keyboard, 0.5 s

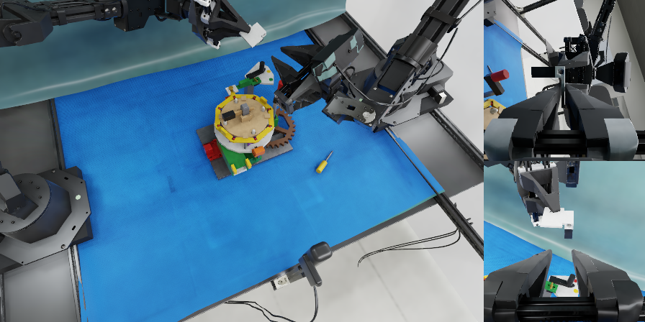R 88 382 432, -63 6 77, 73 -29 62, 21. L 15 369 494, 93 5 -36, -8 -94 -32, 2. Camera 646, 2 89 46, 100 -2 0

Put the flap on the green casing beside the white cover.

R> d27 r6 s63 i3 q11 l7 z2 L> d1 r3 s8 i3 e4 l1 x2
